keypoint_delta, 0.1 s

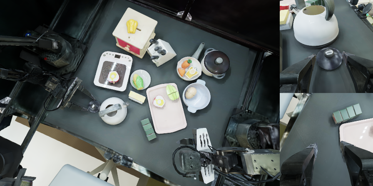R 146 561 -116, -54 84 -5, -8 1 100, 41. L -227 692 57, 81 33 -48, -51 1 -86, 47. Camera 721, 0 99 16, 100 0 0

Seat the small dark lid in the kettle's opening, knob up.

R500502499502500495500501504 L504508498503499504497500497
